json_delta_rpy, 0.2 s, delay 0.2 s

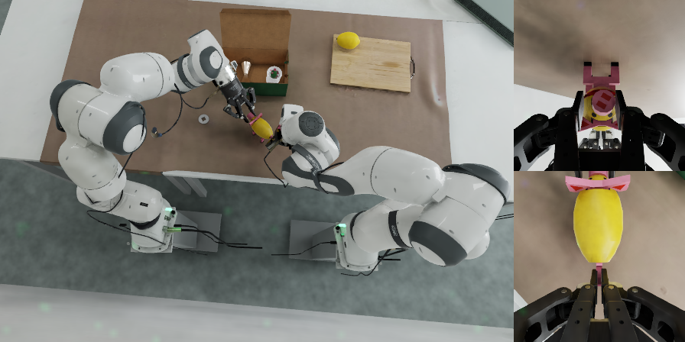R 284 -50 77, 21 24 -95, 74 -67 0, 7. L 370 51 71, -46 -53 -71, 75 -66 0, 36. Camera -141 -8 1182, 26 1 -97, 8 -100 1

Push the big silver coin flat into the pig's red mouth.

{"right": {"position": {"x": -0.1, "y": -0.1, "z": -0.3}, "grip": 0.00}, "left": {"position": {"x": 8.6, "y": 12.7, "z": 18.5}, "rotation": {"roll": 0.5, "pitch": -0.3, "yaw": 0.1}, "grip": 0.42}}
